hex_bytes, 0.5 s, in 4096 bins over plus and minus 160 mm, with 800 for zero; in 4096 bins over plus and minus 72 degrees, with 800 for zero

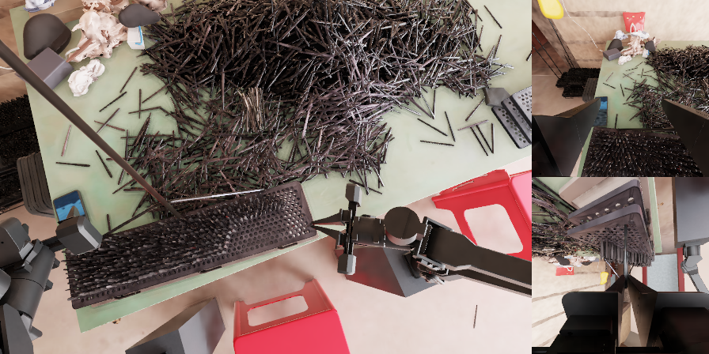R 114 678 64, -91 39 15, -17 0 -99, 3. L -385 541 57, -26 61 75, 94 -2 35, 86. Camera 844, 0 97 25, 100 0 0

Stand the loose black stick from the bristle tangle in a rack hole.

885808836800801800FFF800800800800800800000
